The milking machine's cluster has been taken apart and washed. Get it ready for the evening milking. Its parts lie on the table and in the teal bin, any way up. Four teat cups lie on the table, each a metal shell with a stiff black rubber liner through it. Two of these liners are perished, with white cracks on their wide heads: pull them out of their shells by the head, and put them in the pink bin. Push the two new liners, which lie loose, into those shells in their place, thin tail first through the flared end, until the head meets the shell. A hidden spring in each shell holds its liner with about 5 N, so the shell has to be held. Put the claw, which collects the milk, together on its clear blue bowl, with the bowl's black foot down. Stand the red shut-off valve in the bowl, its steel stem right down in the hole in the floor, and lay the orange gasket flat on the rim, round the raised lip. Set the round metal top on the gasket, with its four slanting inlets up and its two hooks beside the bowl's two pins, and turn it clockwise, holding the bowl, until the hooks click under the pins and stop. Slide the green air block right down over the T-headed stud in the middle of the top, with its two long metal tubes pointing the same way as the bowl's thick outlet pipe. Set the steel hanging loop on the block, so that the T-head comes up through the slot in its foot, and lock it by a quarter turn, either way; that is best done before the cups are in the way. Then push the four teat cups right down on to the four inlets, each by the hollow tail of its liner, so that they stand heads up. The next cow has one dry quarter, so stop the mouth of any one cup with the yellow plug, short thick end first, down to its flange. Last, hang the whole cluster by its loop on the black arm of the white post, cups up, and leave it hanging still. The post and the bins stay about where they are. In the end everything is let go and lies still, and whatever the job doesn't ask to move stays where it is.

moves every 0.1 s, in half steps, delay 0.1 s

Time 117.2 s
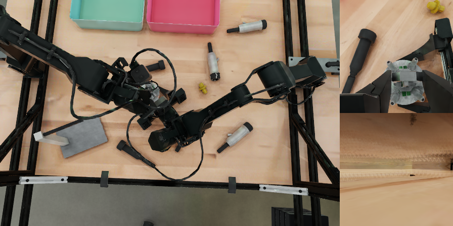C578 R484712313443529577420501440064 L483692311549582528548501412028

L501498498503540499490
L501498498502540501490
L501496498503540499490
L500498500503542499490
L501498498501542498490
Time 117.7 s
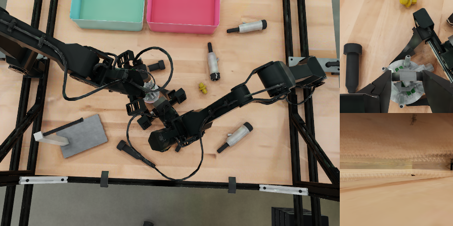C578 R484712313443529577420501440064 L484692311555583512519502402028

L501498498500540500490
L500500500502540501490
L500500500503540499490
L498500499503542499490
L498500499502542501490
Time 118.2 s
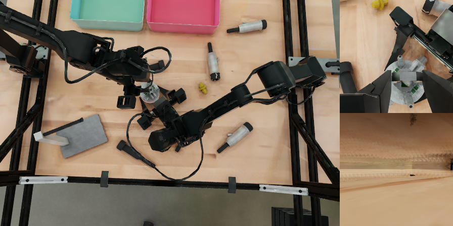C578 R484712313443529577420501440064 L484692311556583492483502401028

L501498498503540499490
L501498498503540499490
L501498498503540499490
L500500500502542501490
L500498500503542499490
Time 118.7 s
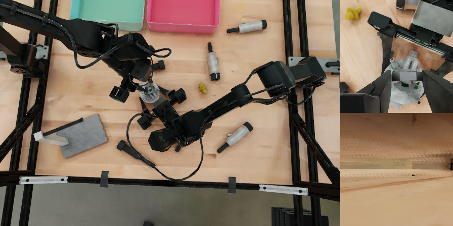C578 R484712313443529577420501440064 L485692310549583473450502413028

L498500499503540499490
L500498500503540499490
L501500498502542501490
L501500498500526500490
L500498500500508500490
